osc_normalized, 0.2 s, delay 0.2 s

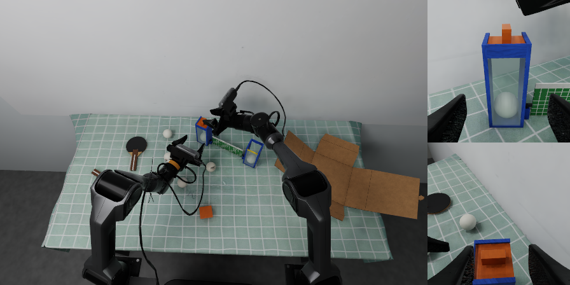R 523 24 176, 42 78 -47, 88 -47 0, 46. L 456 84 97, 88 -44 -16, -45 -89 -1, 73. Camera -7 -4 911, 50 1 -87, 3 -100 0

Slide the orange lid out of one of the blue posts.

[0.000, 0.003, 0.002, 0.000, 0.000, 0.000, 0.10, 0.001, -0.004, 0.000, 0.000, 0.000, 0.000, -0.45]
